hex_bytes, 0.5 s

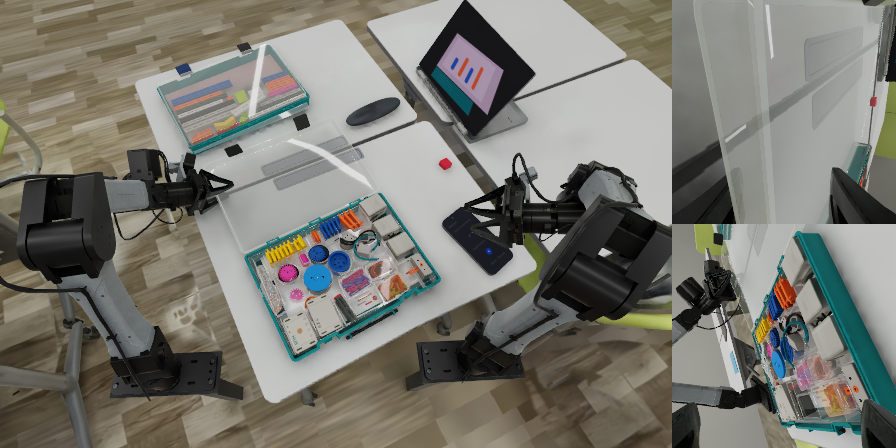R 287 670 360, -86 44 25, 42 90 -13, 79. L -262 792 497, 77 49 42, 46 -87 16, 44. Camera 830, 1 89 46, 100 -1 0

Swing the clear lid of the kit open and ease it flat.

8008008008008008003167F47C281F7F080E7658C5
